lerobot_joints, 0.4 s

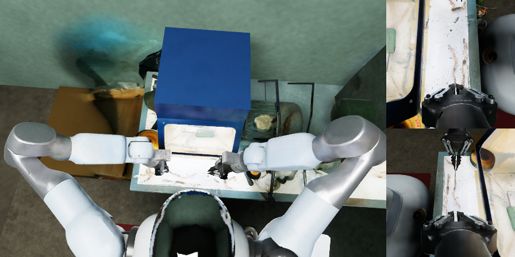R joints -121 -60 49 120 74 1 -7, 313 -61 139, 0 50 -86, 100 1 0, 8. L joints -36 -41 105 -116 -52 34 17, 320 122 77, 0 -27 -96, -100 0 0, 5. Camera 17 8 1299, 39 1 -92, 7 -100 2
{"right_j1.pos": -120.6, "right_j2.pos": -60.0, "right_j3.pos": 48.5, "right_j4.pos": 119.6, "right_j5.pos": 73.7, "right_j6.pos": 1.2, "right_j7.pos": -6.7, "right_grip.pos": 8, "left_j1.pos": -36.4, "left_j2.pos": -40.9, "left_j3.pos": 104.8, "left_j4.pos": -115.7, "left_j5.pos": -51.5, "left_j6.pos": 33.6, "left_j7.pos": 16.7, "left_grip.pos": 5}

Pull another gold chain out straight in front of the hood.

{"right_j1.pos": -131.7, "right_j2.pos": -58.0, "right_j3.pos": 50.4, "right_j4.pos": 113.5, "right_j5.pos": 68.6, "right_j6.pos": 6.6, "right_j7.pos": -4.2, "right_grip.pos": 12, "left_j1.pos": -35.9, "left_j2.pos": -51.7, "left_j3.pos": 108.8, "left_j4.pos": -113.0, "left_j5.pos": -60.1, "left_j6.pos": 40.7, "left_j7.pos": 8.0, "left_grip.pos": 1}
